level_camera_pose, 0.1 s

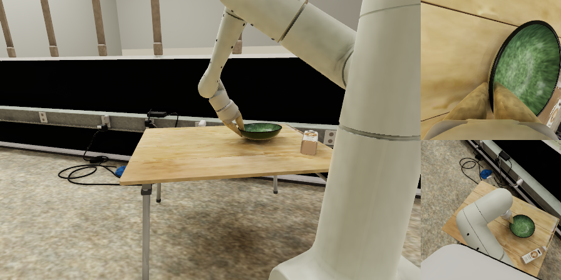R 145 304 1017, 55 83 13, 81 -56 18, 10. Camera 332, 0 31 95, 100 0 0
R536576504555583513581444518010

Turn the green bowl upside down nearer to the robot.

R537573504550586512584449520000
